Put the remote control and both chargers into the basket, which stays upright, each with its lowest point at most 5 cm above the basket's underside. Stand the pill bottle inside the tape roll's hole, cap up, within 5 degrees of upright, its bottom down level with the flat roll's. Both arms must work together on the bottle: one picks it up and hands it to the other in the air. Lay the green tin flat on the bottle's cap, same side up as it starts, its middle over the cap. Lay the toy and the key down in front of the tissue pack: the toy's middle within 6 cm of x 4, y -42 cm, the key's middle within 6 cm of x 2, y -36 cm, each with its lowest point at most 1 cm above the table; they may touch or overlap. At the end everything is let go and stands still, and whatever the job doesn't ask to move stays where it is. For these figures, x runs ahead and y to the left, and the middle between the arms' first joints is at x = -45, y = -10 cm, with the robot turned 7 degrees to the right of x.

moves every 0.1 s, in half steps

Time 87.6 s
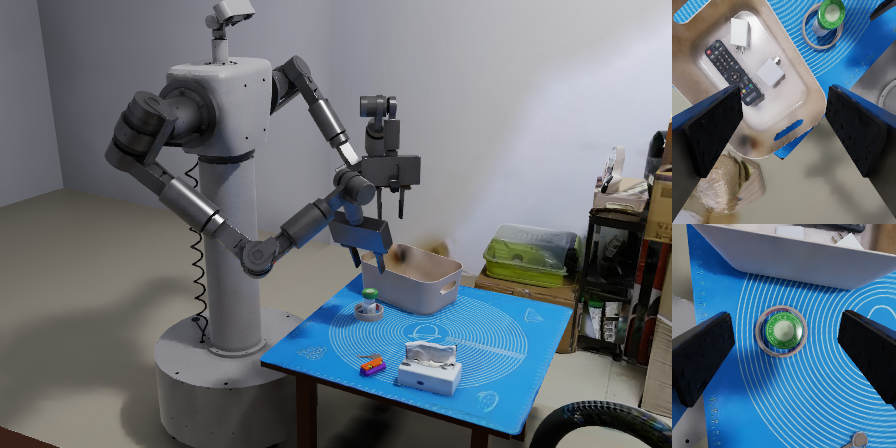C520 R525691696525590536583500444070e453656624 L542665728500599488402498482055e530643788

R500490500
hold
hold
hold
hold
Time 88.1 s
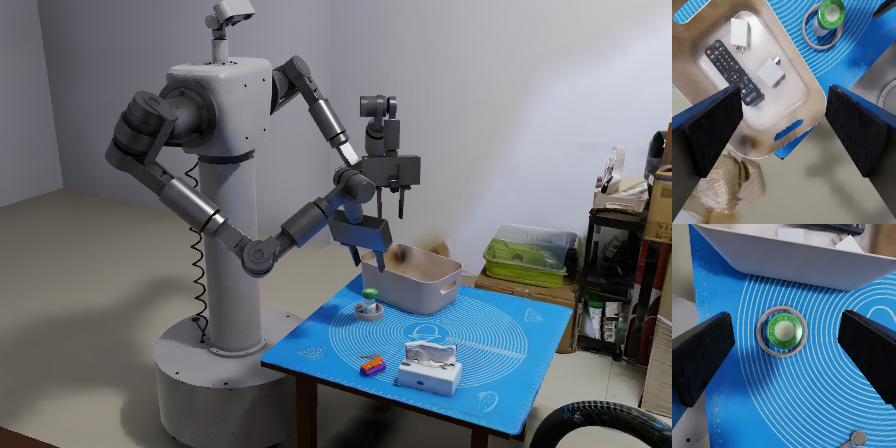C520 R525690696525590536583500444070e454655624 L542665728500599488402498482055e530643788

hold
hold
hold
hold
hold
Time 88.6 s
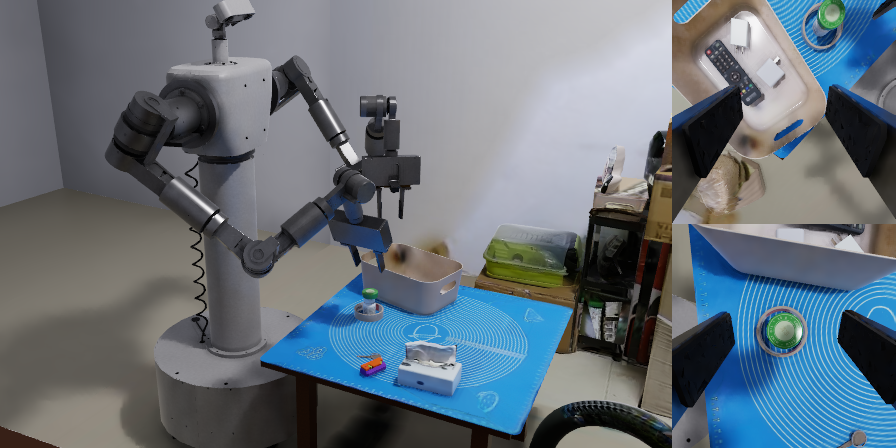C520 R525690696525590536583500444070e454655624 L542665728500599488402498482055e530643788

hold
hold
hold
hold
hold
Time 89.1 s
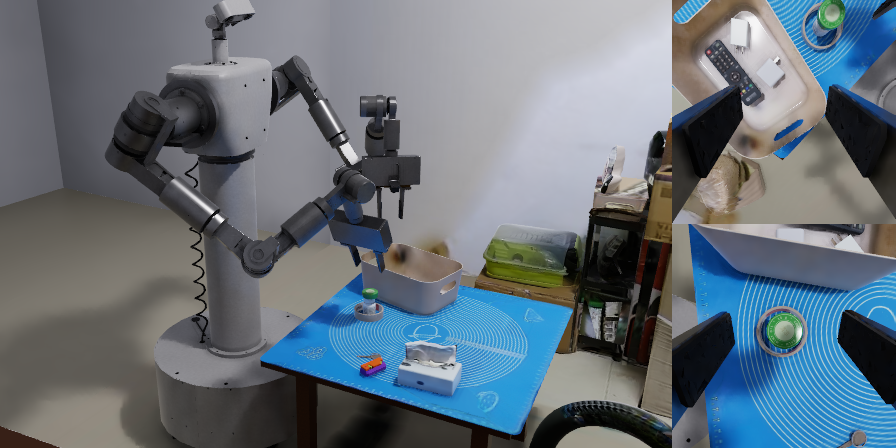C520 R525690696525590536583500444070e454655624 L542665728500599488402498482055e530643788

done
